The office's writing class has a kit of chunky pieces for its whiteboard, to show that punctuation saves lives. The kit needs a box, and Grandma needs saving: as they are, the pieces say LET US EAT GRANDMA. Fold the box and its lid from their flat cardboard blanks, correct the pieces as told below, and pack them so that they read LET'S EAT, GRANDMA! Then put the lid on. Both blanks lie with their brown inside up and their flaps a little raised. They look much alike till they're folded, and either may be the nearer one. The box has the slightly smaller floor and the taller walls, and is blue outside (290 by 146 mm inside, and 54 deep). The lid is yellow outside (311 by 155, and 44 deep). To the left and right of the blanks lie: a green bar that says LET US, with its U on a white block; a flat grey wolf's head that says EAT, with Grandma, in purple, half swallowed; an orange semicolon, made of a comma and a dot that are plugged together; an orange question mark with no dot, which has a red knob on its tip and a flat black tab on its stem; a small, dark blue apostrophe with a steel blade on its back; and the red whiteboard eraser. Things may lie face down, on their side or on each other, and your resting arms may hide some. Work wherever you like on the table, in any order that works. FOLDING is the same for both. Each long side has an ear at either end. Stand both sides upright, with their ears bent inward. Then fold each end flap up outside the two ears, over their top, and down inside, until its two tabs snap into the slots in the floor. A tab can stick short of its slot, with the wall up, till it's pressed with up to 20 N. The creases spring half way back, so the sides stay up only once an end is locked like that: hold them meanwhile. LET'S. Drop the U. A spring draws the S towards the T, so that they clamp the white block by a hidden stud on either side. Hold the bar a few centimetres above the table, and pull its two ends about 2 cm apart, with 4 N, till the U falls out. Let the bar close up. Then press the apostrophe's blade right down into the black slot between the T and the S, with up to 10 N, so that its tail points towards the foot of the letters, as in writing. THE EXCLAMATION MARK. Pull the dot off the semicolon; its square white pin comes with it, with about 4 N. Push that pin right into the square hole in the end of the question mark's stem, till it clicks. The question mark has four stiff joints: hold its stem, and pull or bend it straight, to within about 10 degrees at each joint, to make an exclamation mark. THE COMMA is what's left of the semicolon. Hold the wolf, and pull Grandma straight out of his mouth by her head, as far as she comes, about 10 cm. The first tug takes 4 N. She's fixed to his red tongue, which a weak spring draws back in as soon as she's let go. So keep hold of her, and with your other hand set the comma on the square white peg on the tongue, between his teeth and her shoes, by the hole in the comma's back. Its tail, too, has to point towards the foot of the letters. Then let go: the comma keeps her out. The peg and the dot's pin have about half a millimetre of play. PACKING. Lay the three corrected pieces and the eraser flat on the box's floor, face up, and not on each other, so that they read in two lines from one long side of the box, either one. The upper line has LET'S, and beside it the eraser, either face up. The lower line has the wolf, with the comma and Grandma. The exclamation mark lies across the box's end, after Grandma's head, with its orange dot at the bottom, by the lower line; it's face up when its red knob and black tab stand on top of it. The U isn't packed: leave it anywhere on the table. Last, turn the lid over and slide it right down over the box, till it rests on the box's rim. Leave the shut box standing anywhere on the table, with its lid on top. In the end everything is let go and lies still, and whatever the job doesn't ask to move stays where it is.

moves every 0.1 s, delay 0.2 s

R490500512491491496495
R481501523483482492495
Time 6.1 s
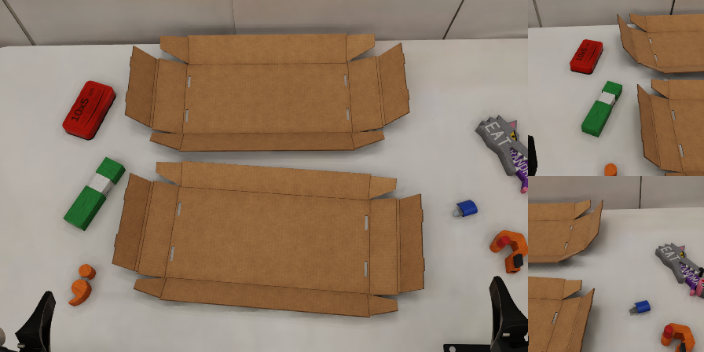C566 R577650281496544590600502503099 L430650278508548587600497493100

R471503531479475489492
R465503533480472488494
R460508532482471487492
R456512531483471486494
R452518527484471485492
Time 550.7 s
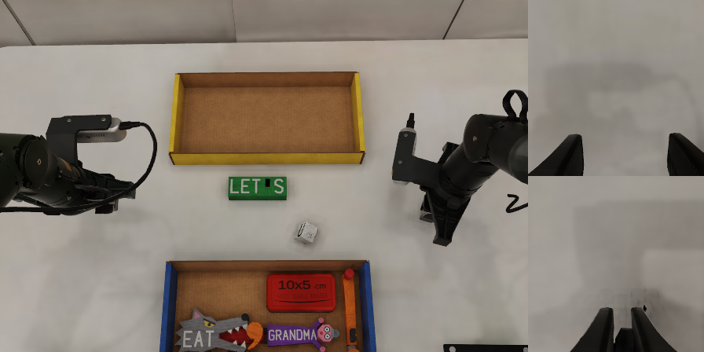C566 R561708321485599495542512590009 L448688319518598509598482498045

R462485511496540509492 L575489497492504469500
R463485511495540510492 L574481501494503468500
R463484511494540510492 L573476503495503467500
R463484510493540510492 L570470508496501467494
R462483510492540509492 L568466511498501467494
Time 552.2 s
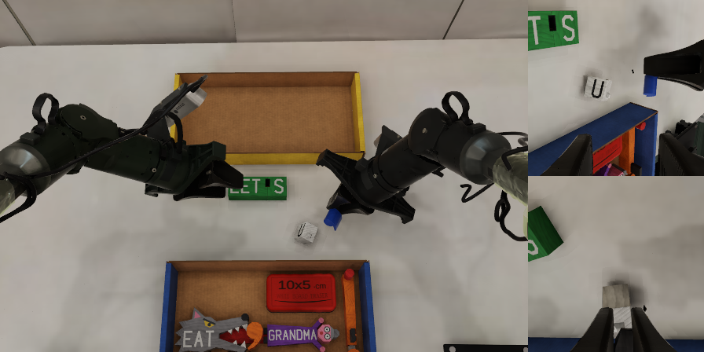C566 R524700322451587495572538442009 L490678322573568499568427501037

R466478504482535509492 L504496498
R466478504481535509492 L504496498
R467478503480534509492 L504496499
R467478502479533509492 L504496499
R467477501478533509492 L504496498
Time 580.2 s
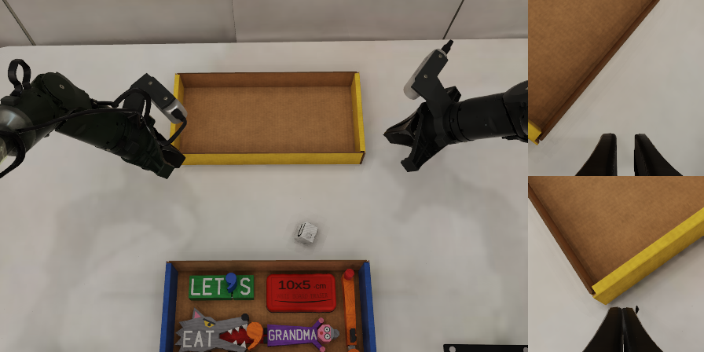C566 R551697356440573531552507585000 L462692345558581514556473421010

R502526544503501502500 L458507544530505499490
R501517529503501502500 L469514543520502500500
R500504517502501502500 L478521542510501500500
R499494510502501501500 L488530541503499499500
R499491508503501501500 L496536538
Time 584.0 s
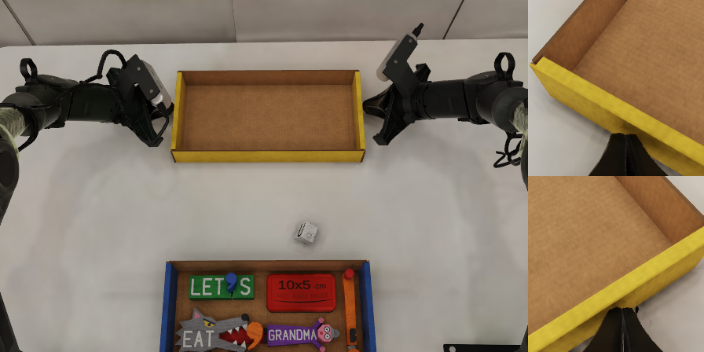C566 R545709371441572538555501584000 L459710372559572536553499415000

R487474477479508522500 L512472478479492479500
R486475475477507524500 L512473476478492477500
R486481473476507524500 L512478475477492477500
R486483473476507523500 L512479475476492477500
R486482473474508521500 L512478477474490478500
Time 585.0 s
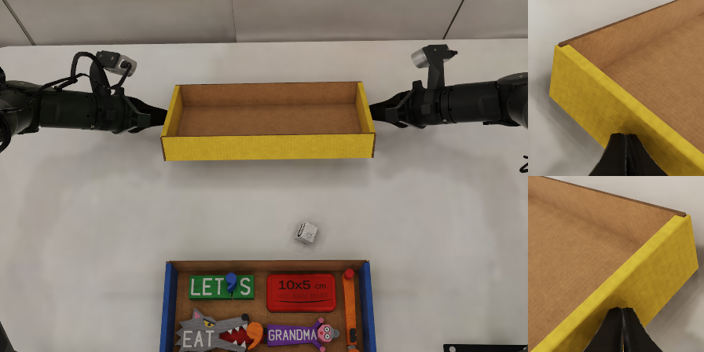C566 R544696361424559527565568535000 L460698361577560523564433462000

R488489471469512511500 L510485475469486489500
R488491471469513511500 L509488473469487489500
R489493471468513511500 L509491473469487490500
R489494471468513511500 L509492473469487490500
R489496471468513511500 L509494473469487490500
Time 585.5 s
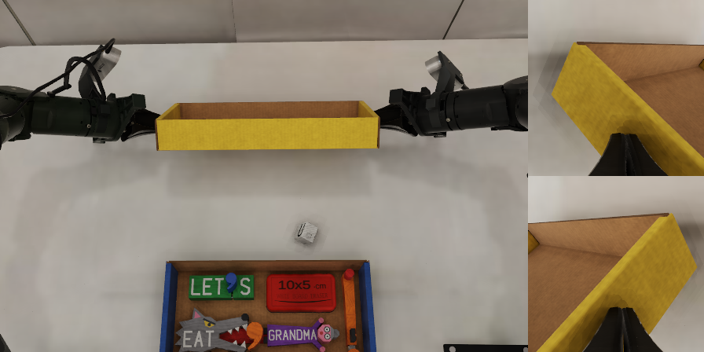C566 R544694354423560522559580489000 L460695355578560520559420509000

R489497471468513510500 L509495473469486491500
R490498471468513510500 L509496473469486491500
R490498471468513509500 L509496473469486491500
R489496471468513509500 L508495474469486492500
R489494471468513509500 L508493474469486492500
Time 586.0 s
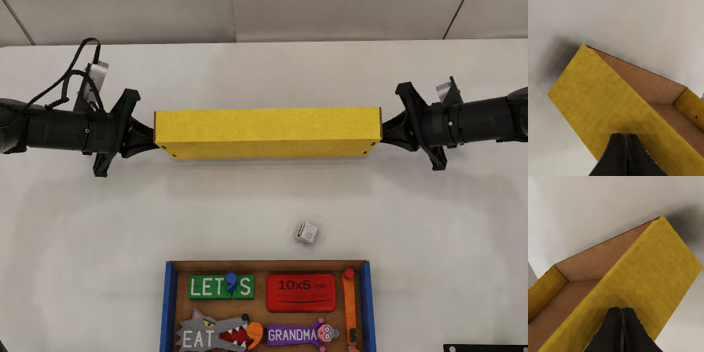C566 R544694348422560518545573449000 L460695348579559516545426551000

R489489471468514509500 L508487474469486492500
R490485471468514509500 L509483473469486492500
R490487471468514509500 L509485473469486492500
R490491470467514509500 L509489472469486492500
R490494470467514508500 L509492472469486492500
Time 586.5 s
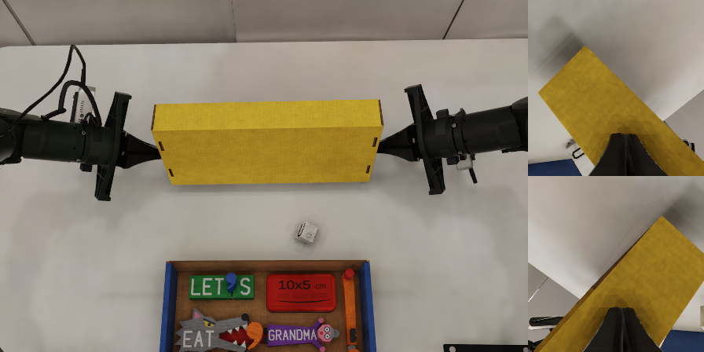C566 R544691341421560514519545413000 L460693341580559513519455587000

R489494470467514508500 L509493473468486492500
R489494471467514507500 L509492474468486494500
R490494471466514506500 L508491473467486495500
R490494471465514504500 L508491473467486497500
R491493471465514503500 L509492472467486497500
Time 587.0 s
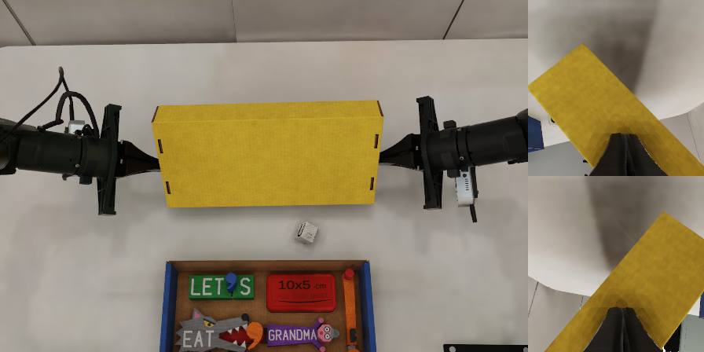C566 R544691335421561510492506401000 L460692334579560510493493600000

R491493470466515500500 L509493472467485500500
R490494470466515498500 L508493472467485503500
R490494471467514494500 L507493473468486508500
R491494471467514490500 L507493474468486511500
R492495459475508490500 L508494462476491510500
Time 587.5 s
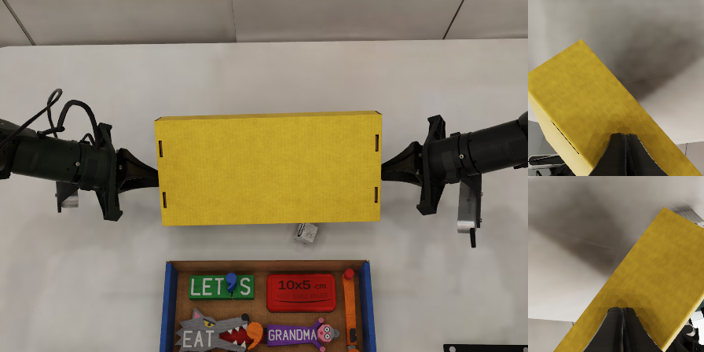C566 R545689328427568503466468412000 L460690327574568503468532589000

R493496448483503492500 L508494451485497508500
R493497440489499495500 L509496442491501506500
R493499436491498496500 L509497438492502505500
R494499436491498496500 L508497438492502505500
R494498436491497496500 L508497438492502504500
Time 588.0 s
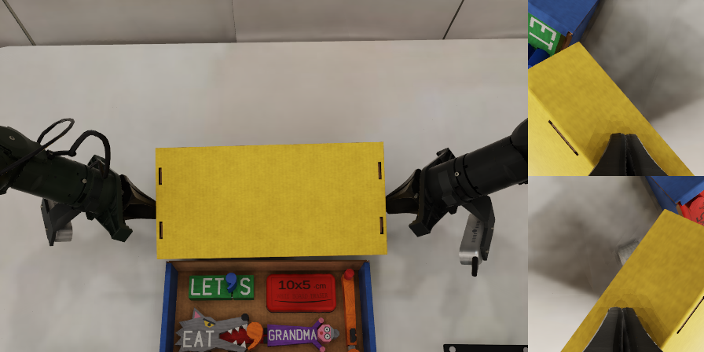C566 R546688312436577496456459420000 L460689312564576496458540581000

R494498436491497496500 L508497439492502504500
R494498436491498496500 L508497439492501504500
R494497435491498497500 L507497439492501505500
R495497435491498497500 L507497439492500505500
R494496452491498499500 L506497458493499502500
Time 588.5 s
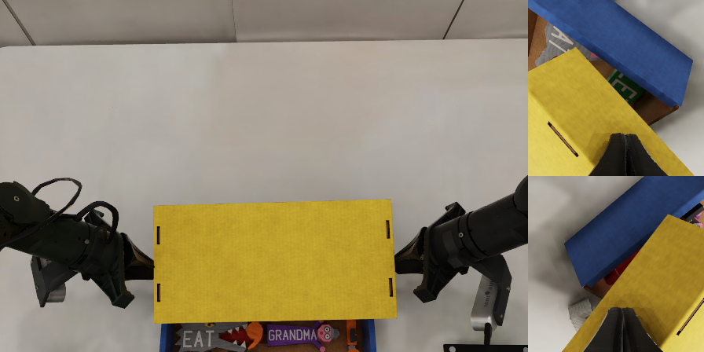C566 R547688290445583491453460421000 L461688289557582490456540580000

R493497470492499501500 L505497476494499500500
R492497484494500503500 L505496489496499498500
R492497488495500504500 L505496493497499498500
R492497488495500504500 L505496493497500498500
R492497489495500504500 L505496493497500498500
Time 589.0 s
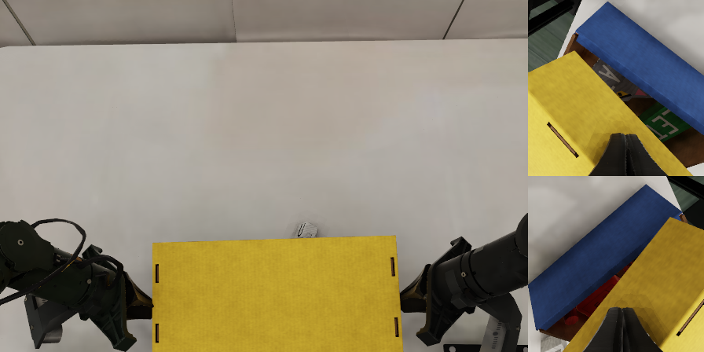C566 R547688281448585488452460422000 L462688280553584488454541579000

R492497489495500504500 L505496494497500498500
R492497489495500504500 L505496494497499498500
R492497489495500504500 L505496494497499497500
R492497490495500504500 L505496494497499497500
R492497490495500504500 L505496495497499497500
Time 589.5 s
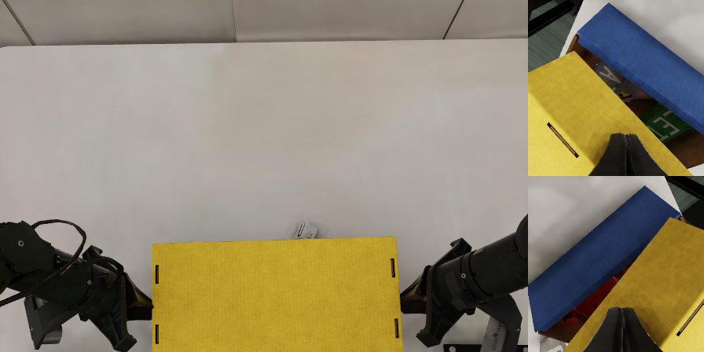C566 R547688281448585488452459422000 L462688280553584488454541579000

R493497492495500503500 L505496495497500497500
R493497493496500503500 L505496495497500497500
R493497493496500503500 L505496495497500497500
R493497493496500503500 L506496495497499497500
R493497493496500503500 L506496495497499497500
R493497493496500503500 L506496495497500497500
R493497493496500503500 L506496495498500497500
R494497493496500503500 L506496495498500497500
R494497493496500503500 L506496495497500497500
R494497494496500503500 L506496495497500497500
R494497494496500503500 L506496495497500497500
R493501489496501503500 L506494491497500497500
R493505484496501503500 L505493487497500497500
R493508480496501503500 L505492483497501497500
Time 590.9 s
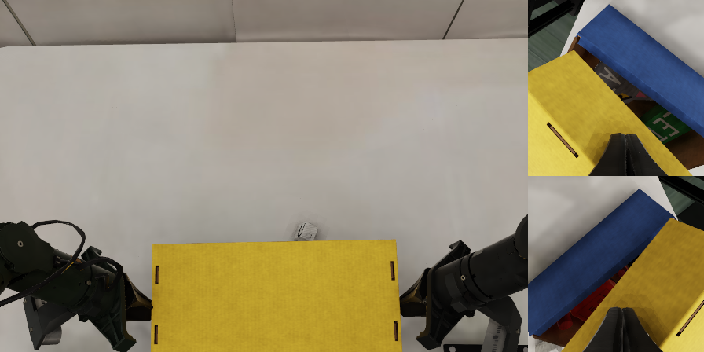C566 R547688279448584485453457423000 L461688279553584488454541579000

R492508482498502503500 L505493481496501498500
R492505489499502503500 L505494484496500498500
R493506495499502503500 L505498489496500498500
R494507499499501503500 L506501492495499497500
R494508500498501503500 L507502493495499497500
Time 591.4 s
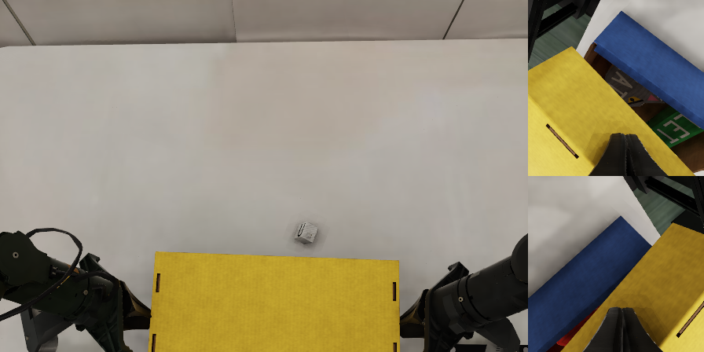C566 R546692273448584484452456424000 L461687276553584487455541579000

R494505501498501503500 L507501494496499497500
R495505500498502503500 L507501496497499497500
R495505499498502503500 L507502497497499497500
R495506499497502503500 L508503497496499497500
R495507499497501503500 L508503497496499497500
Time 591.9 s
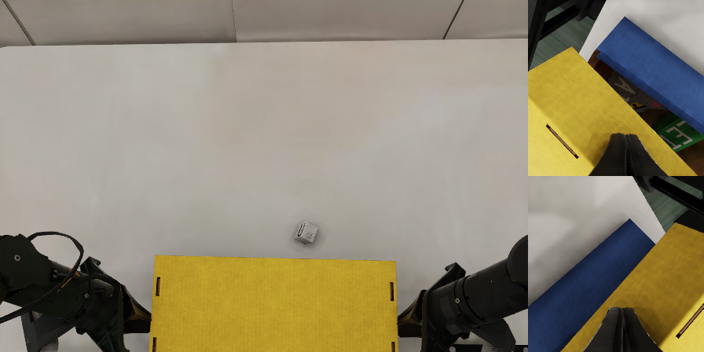C566 R546695274448584485453457423000 L461688275553584486455541579000

R495505499497501503500 L508501496496499497500
R495502498498501503500 L507499496497498497500
R495500497498501503500 L507498496497498497500
R495499496497501503500 L507497497497498497500
R495498496497501503500 L507497497497498497500
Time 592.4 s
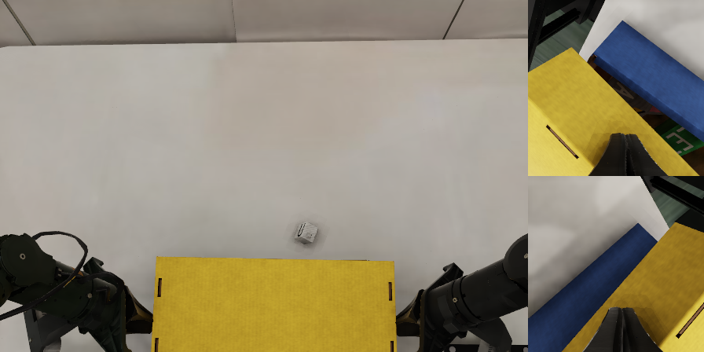C566 R546697275447584485453456424000 L462690275552584485456542579000

R495498496497501503500 L507497497497498497500
R495498496497501503500 L507497497497498497500
R495498496497501503500 L507497497497498497500
R494498495497501503500 L507497497497498497500
R494498495497501503500 L506497497497498497500
R494498494496501503500 L506497497497498497500
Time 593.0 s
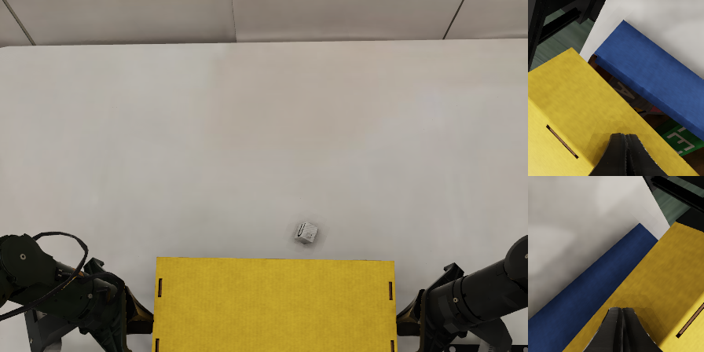C566 R547697275447584486452457424000 L462690275553584485456542579000

R494498494496501503500 L506498497497498497500
R494498495496501503500 L506497498497498497500
R494498495496501503500 L506497498498498497500
R494498494496501503500 L506497498498498497500
R494498494496501503500 L506497498498498497500
R494498494496501503500 L506497498498499497500
R494498494496500503500 L506497499498499497500
R494498494496500503500 L506497499498499497500
R491498497496501503500 L503497501498498497500
R489498499497501503500 L501496504498498498500
R487498502497501503500 L499496506498499498500
R486497504498501503500 L498496507
R485497506498502503500 L498496507499500497500
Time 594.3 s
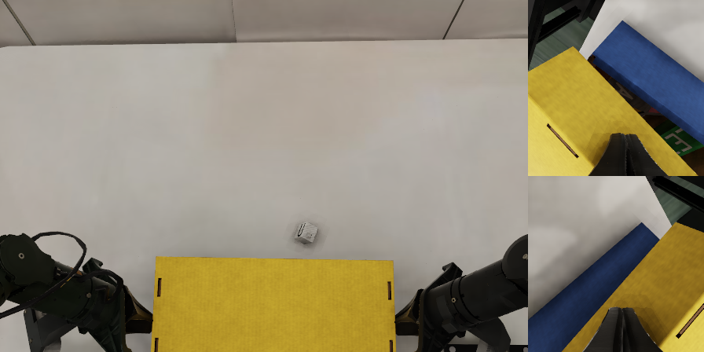C566 R546698275448584485453457423000 L461690277553584486454542578000

R485496508498502503500 L498495506499501497500
R488496506498502503500 L500495502499501497500
R490495504498502503500 L502495500499501498500
R490495504497502503500 L502500499497501498500
R490495504495502503500 L502505499495501498500
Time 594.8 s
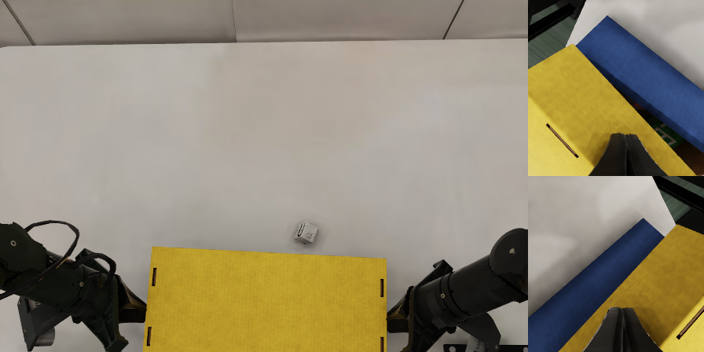C566 R544699276448584484453456423000 L459690279553584486454542578000

R490494505495502504500 L501508500494501498500
R489494505494502504500 L501510501494500498500
R489493504494502504500 L500510502495499498500
R489493503493501504500 L500510502495499498500
R490497502492501503500 L502509501494499498500
